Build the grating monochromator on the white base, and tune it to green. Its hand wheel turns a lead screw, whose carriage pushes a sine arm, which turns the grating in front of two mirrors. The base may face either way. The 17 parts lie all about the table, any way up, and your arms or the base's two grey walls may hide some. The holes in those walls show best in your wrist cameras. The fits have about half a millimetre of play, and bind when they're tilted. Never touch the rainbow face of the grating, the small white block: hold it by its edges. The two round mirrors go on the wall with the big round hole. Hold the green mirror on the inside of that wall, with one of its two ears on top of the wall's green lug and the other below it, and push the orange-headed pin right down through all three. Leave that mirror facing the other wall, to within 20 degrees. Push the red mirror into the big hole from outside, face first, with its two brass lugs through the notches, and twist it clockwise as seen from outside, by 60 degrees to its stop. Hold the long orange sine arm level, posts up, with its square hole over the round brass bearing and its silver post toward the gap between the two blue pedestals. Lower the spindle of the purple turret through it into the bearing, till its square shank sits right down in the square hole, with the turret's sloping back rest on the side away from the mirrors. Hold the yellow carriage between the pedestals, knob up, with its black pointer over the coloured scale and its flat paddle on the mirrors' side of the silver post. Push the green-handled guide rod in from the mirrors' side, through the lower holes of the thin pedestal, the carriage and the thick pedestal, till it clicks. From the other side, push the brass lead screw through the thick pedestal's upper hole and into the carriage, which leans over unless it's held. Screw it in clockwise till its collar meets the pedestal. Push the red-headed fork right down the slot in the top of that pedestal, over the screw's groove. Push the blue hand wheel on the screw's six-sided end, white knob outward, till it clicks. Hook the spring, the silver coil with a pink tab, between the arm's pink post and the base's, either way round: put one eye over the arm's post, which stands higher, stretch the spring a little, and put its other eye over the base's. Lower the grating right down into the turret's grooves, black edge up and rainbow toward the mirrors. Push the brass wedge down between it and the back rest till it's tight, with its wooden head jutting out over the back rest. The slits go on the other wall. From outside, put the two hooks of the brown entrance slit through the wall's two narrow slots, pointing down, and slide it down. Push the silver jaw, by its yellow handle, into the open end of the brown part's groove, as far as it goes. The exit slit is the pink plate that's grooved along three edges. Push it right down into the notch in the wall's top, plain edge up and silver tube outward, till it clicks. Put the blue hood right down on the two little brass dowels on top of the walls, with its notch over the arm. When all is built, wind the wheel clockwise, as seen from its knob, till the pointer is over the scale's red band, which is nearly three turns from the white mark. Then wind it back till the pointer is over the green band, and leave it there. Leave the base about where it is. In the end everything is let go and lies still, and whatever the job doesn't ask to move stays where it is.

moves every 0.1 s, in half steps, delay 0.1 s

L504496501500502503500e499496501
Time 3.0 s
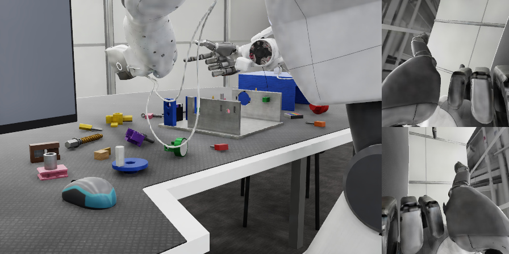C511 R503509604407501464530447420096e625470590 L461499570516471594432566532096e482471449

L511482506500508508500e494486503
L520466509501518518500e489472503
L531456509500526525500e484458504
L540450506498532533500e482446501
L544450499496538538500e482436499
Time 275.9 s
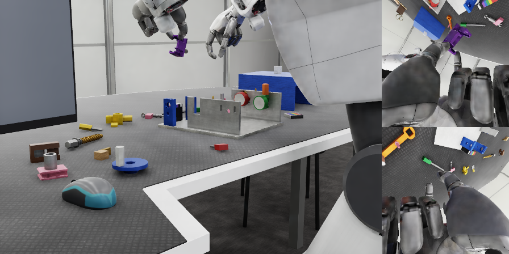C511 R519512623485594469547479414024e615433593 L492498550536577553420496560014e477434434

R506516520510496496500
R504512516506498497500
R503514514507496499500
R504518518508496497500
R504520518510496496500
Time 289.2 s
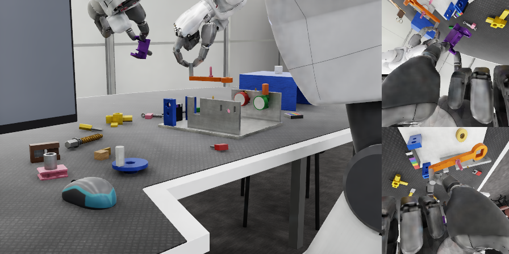C511 R500516556499600500600501499009e586420579 L470498529536577552420497560014e484414431

hold
hold
hold
R499526501e489516500
R497584503e470554501
R501626499e460584500
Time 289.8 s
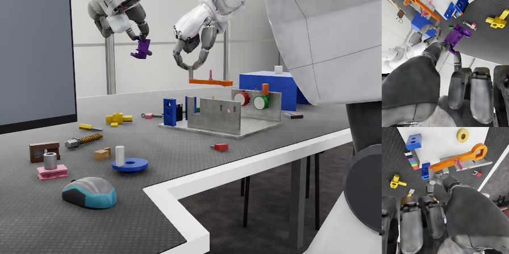C511 R500521556499600500600501499009e584422579 L470498529536577552420497560014e484414431

R504606493e470572498
R503546494e487532499
R500508500
hold
hold
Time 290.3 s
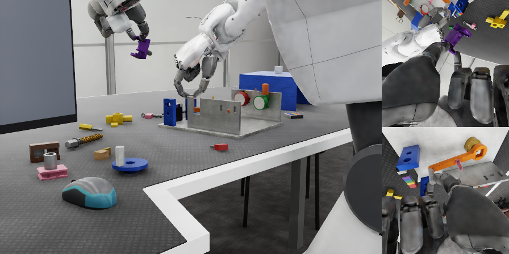C511 R500537555499600500600501500009e579434579 L470498529536577552420497560014e484414431

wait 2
L493498490499502504490
L485496482494506508490
L482494479493506510490
L489494486496504507490
L489494486491508508490
L486494480489514514490
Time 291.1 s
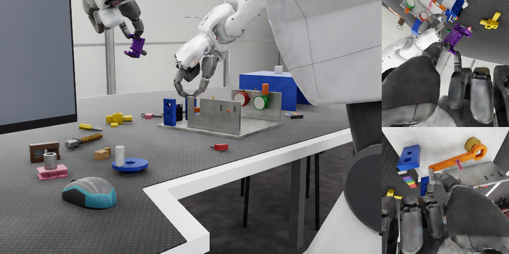C511 R500537555499600500600501500009e579434579 L467497525534582547423495564014e485411430

L485490479489514517490
L489494486493508510490
L492492486490514513490
L493490479484522518490
L494490489490514513490
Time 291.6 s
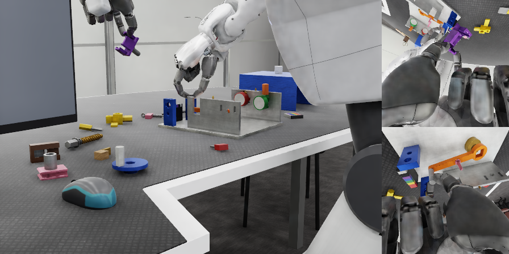C511 R500537555499600500600501500009e579434579 L464495520528590533434493574014e488406431

L499490490490516513490
L500488486484526518490e511484503
L504484487486530520490e511484503
L510484490487528518490
L517486492486530517490
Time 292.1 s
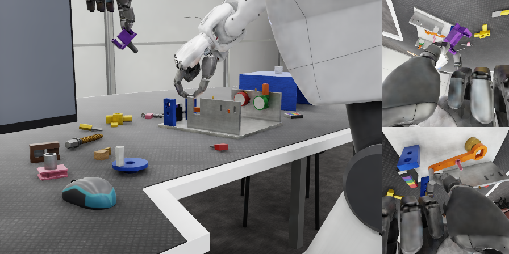C511 R500537555499600500600501500009e579434579 L464492516519597517452494588014e491401434

L523488492487532516490
L524490493489530514490
L524492496489526511490e504494499
L521494496491522508490e499502490
L521494496494520506490
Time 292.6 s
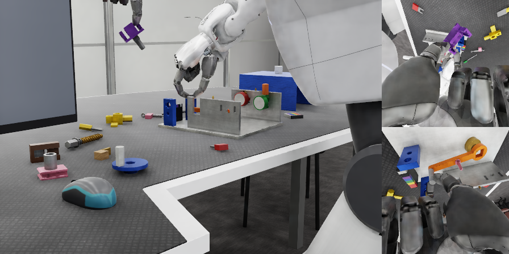C511 R500537555499600500600501500009e579434579 L469489514509600502478500597014e494396437

L524494496493520507490
L525496494493520507490
L517498497496514504490e497506489
L517498497496514504490e493510484
L524498496496516504490
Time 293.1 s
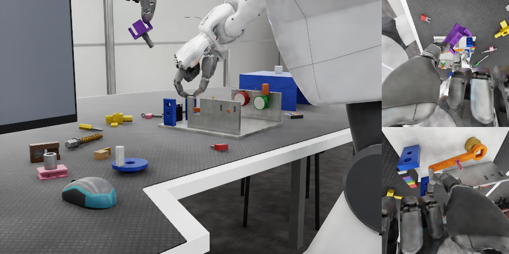C511 R500537555499600500600501500009e579434579 L475488513504600495494505600014e495395436

L528498494496518504490
L525498494493518504490
L514498497497510503490e492512486
L516500496497508503490e489518477
L523500494497512503490
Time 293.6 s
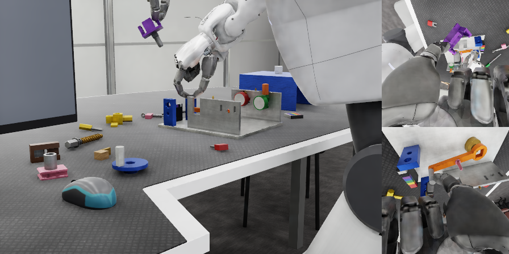C511 R500537555499600500600501500009e579434579 L480487512499600491507509599014e495396435

L527500496496514504490
L527498496496514504490
L525498494494514503490e493512487
L525500494496512504490e487520482
L527502493497510503490
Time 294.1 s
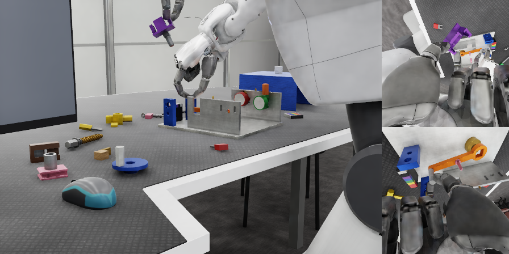C511 R500537555499600500600501500009e579434579 L487487511495599486519514597014e495397433

L525502494497512503490
L527502496496512504490
L527500496497512506490e489518489
L525500494497512506490e483526480
L517502497499506501490
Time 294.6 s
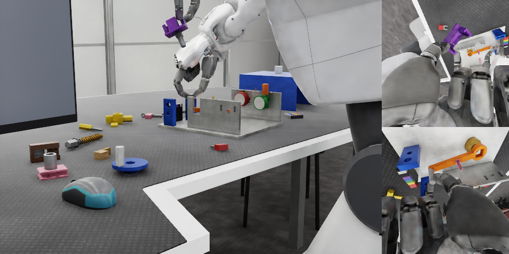C511 R500537555499600500600501500009e579434579 L494487509489598484529518594014e494398431

L516506501500506503490
L521508504501508504490
L525508506501508507490e484524493
L525510506501508507490e479532490
L525510506503508506490
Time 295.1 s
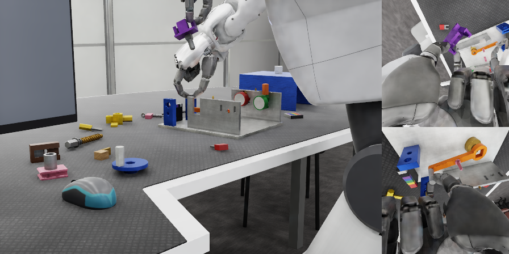C511 R500537555499600500600501500009e579434579 L500489510484598485535520592014e491401430

L525508506503508506490
L524508504503508506490
L514506503501504504490e484524496
L511510509503504503490e480532497
L514516514506504503490
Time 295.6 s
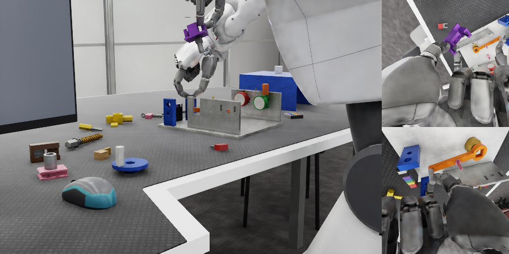C511 R500537555499600500600501500009e579434579 L506491511479597488539520590014e489405431

L517516517506504506490
L517516517507504507490
L517516517508504506490e486520511
L517516517507504504490e483524511
L516516516506504506490
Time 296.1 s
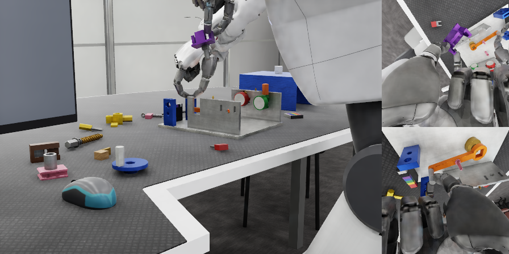C511 R500537555499600500600501500009e579434579 L510495515474596495542516589014e486407435

L513514516506504506490
L511514517507502504490
L513516518507502504490
L513518518507504504490
L513518521507504504490e493512521
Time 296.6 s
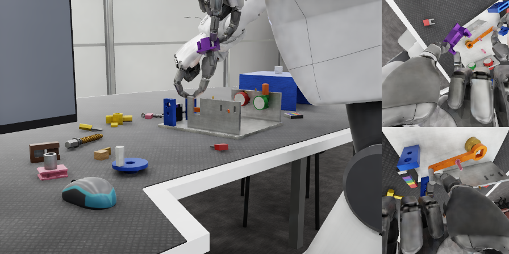C511 R500537555499600500600501500009e579434579 L513499520469595501543513589014e485409440

L513518521507502504490
L511518520507502504490
L511516520510504504490
L511516517508502503490
L511516517506502503490
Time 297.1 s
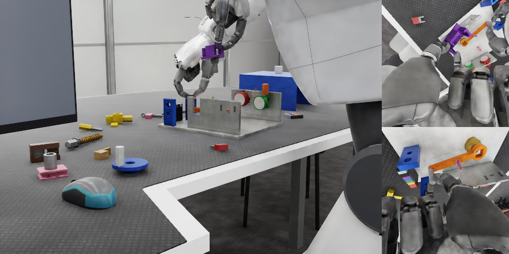C511 R500537555499600500600501500009e579434579 L516504525466594508545509589014e484411446

L510518518507502504490
L511518520507502504490
L511518520508502503490
L510518521508502503490
L510518518507502504490
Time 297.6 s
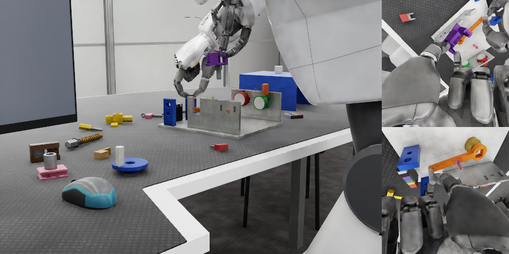C511 R500537555499600500600501500009e579434579 L519508530463592515546504589014e483413453

L511518520507502504490
L510516518506502503490
L508518517506502503490
L508520517507500501490
L511522517507500501490
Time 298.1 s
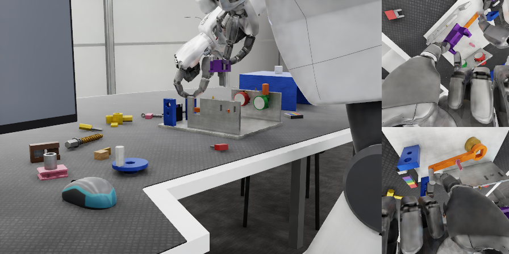C511 R500537555499600500600501500008e579434579 L522513534460590521547501588014e483416460

L510520516506502503490
L508518514506502503490
L508516514
L507516513504500501490
L506514511
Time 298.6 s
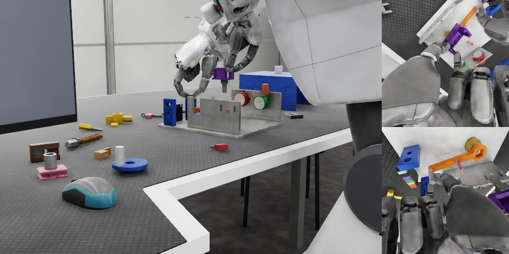C511 R500537555499600500600501500008e579434579 L524518538459588525548497588014e483420466

L506512511504502501490
L504508510
L503510506
L503510506
L504510504
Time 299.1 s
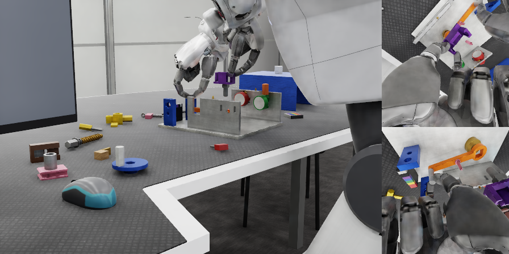C511 R500537555499600500600501500008e579434579 L525521540459587527549496587014e484422469

L501510504
L501508504
L503508503503500500490
L501508504
L501508504
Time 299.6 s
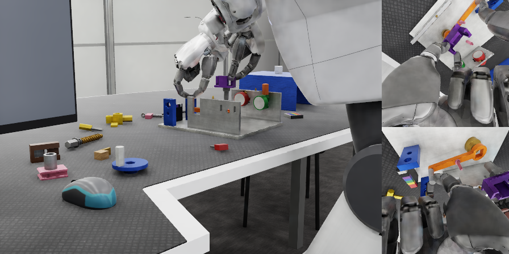C511 R500537555499600500600501500008e579434579 L525524541458587528549495587014e484424471

L501506504
L503506503
L504508504
L503508506
L501508504
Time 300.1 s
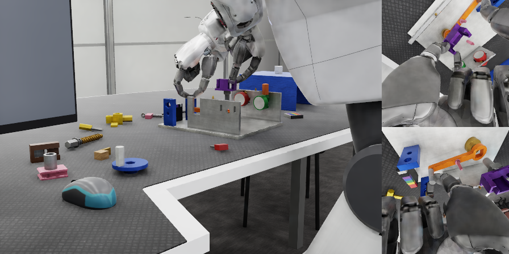C511 R500537555499600500600501500008e579434579 L526526542458587528549495587014e484426472

L501508504501500501490
L503506503
L501502501
hold
hold
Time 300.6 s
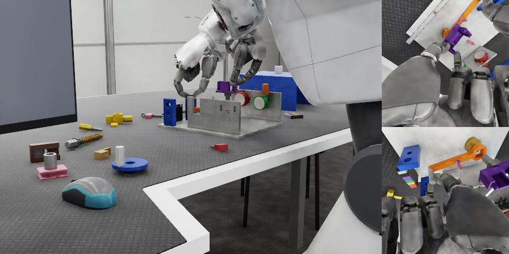C511 R500537555499600500600501500008e579434579 L526527542458586528549495587014e484427474

hold
R500502500
R499506499
R500508497499498499494
R501508499
R500506500
R500506500
R500508500
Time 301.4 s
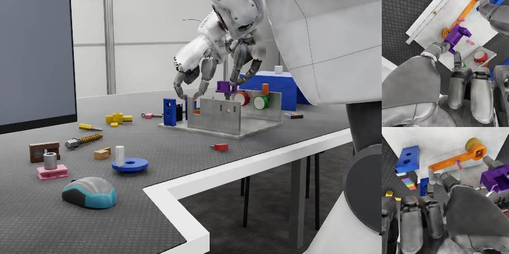C511 R500539555500600499600500500008e578435579 L526527542458586528549495587014e484427474

R500508500
R500506500e506512506
Re507510507
hold
hold
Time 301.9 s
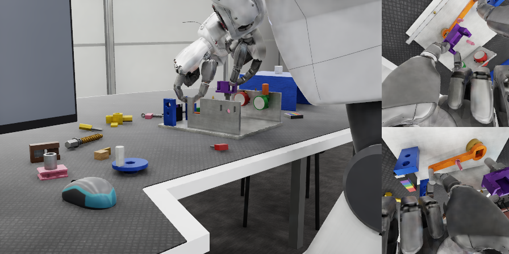C511 R500540555500600499600500501008e579437579 L526527542458586528549495587014e484427474

hold
L499504499
L497508500
L500510500
L501508501
L500508500
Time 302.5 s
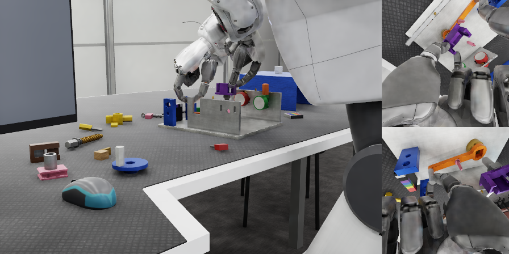C511 R500540555500600499600500500008e579437579 L526528542458586528549495587014e484428474

L500508500501502499490
L501508499
L500508500
L500506500
L501506499
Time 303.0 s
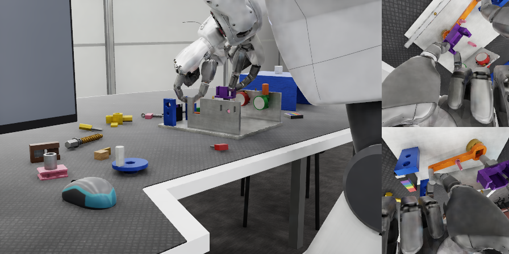C511 R500540555500600499600500500008e579437579 L526530542458586529549494587014e484429474

L500506500
L501508501
L501508501
L501506499
hold
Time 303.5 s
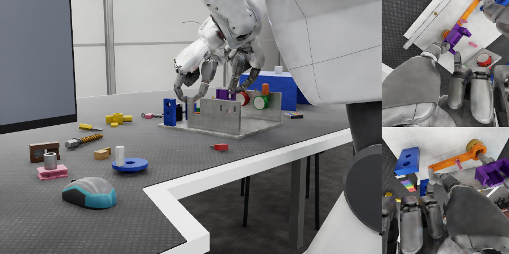C511 R500540555500600499600500500008e579437579 L526532542458586529549494587014e484430475

Le506492506
Le506492506
hold
hold
hold
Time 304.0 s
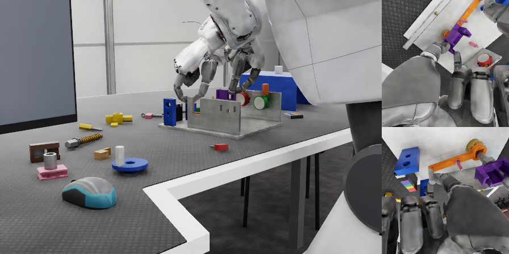C511 R500540555500600499600500500008e579437579 L526532542458586529549494587014e485430476

hold
L500500500499502499490
L503500500
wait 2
L500502500
L500506500
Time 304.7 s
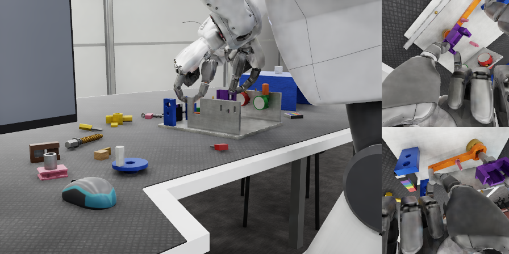C511 R500540555500600499600500500008e579437579 L526532542459586529550495586014e485430476

L500508500
L500506500
L500506500
L501506501
L503508500
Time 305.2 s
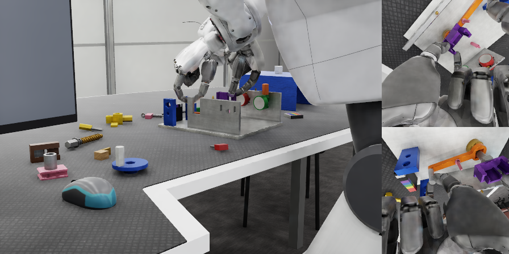C511 R500540555500600499600500500008e579437579 L526534542459587529550495586014e485431476

L500510500
L500512500
L501512501
L501510501
L500510500e504500510
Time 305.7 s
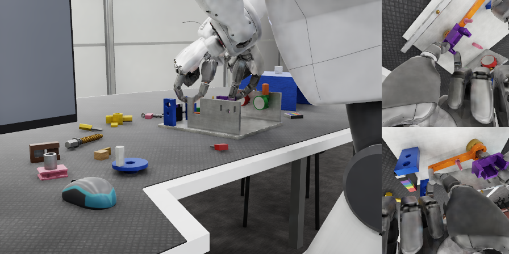C511 R500540555500600499600500500008e579437579 L526537542459587529550495586014e485432478

L501506499e506496509
L501506501
L500508500
L500508500
L500506500
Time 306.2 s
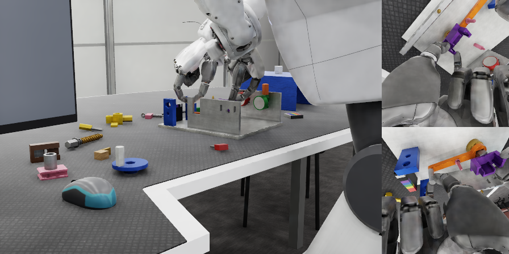C511 R500540555500600499600500500008e579437579 L526539542459587529550495586014e486433479

L500508500
L500508500
L500508500
L500508500
L501506501
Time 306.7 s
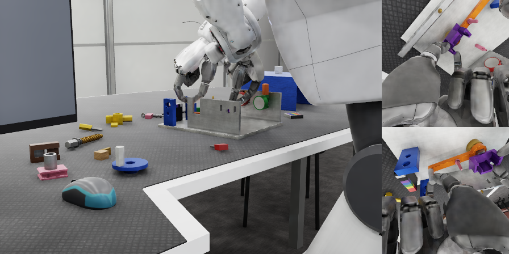C511 R500540555500600499600500500008e579437579 L526540542459587529550495586014e486434480

L501506501
L501506499
L500504500
L500504500
hold
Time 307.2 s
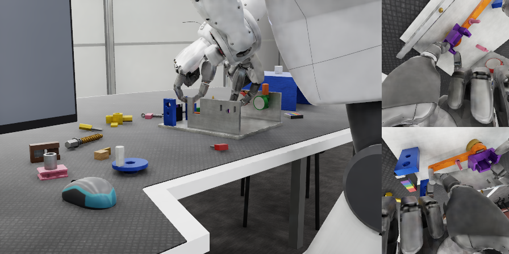C511 R500540555500600499600500500008e579437579 L526542542459587529550495586014e486435480

hold
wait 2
R500500500499500501524 L500502500500502500520
R500500500499500501524 L500502500500502500520
R501500499500500500517 L500500500500500500515
hold
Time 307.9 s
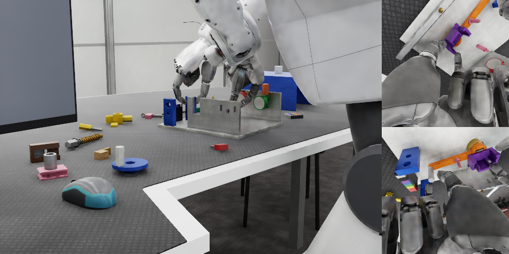C511 R500540555499600499600501500026e579437579 L526542542459586529551494586027e486435480

hold
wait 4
R500488500 L504494499
R500476500 L507488496
R499472501 L506486497
R500474500 L504486499
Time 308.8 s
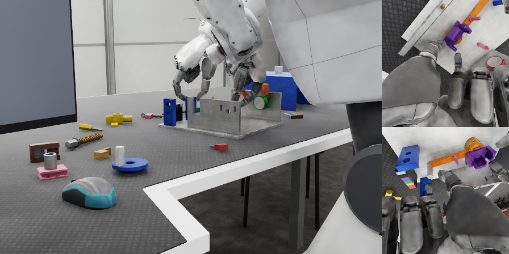C511 R500537555499600499600501500028e580435580 L527541541459587529551495586029e486434480

R500476500 L503488497
R500478500 L504488496
R500482500 L504490499
R500484500 L503492500
R501486499 L503492497
